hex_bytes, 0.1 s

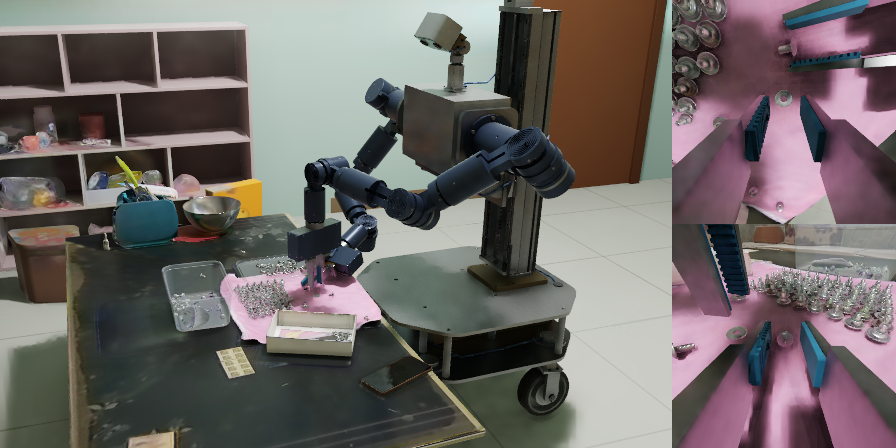R -77 834 1798, -57 32 -76, -80 1 60, 24. L -57 806 1755, 0 100 0, 71 0 71, 25. Camera 848, 0 34 94, 100 0 0

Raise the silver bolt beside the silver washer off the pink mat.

800800800800800800EA37F98018237F48017FEB99
